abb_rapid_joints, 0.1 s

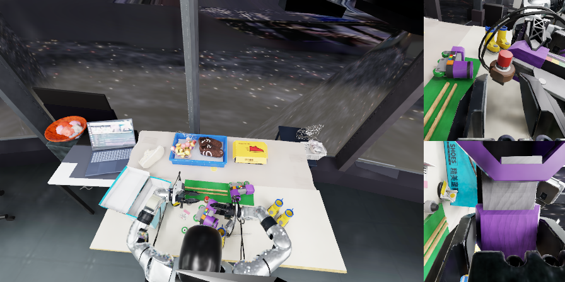R joints -66 -63 67 10 -35 -53 -27, 271 -9 170, 6 100 -7, -5 7 100, 51. L joints -43 56 -17 4 -57 23 -68, 305 65 190, 12 -99 -12, -99 -13 10, 28. Camera -85 -15 1019, 67 5 -74, 11 -99 3
T_ROB_R: MoveAbsJ [-65.8,-62.9,66.7,10.1,-34.9,-53.0,-27.0], vmax, fine, tool0;
T_ROB_R: g_MoveTo 51.1;
T_ROB_L: MoveAbsJ [-43.1,56.3,-17.2,4.4,-56.7,22.7,-67.9], vmax, fine, tool0;
T_ROB_L: g_MoveTo 28.1;

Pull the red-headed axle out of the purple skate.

T_ROB_R: MoveAbsJ [-65.2,-59.8,66.7,16.0,-41.7,-62.5,-36.1], vmax, fine, tool0;
T_ROB_R: g_MoveTo 10.5;
T_ROB_L: MoveAbsJ [-39.0,58.3,-15.2,-1.2,-55.0,18.0,-69.7], vmax, fine, tool0;
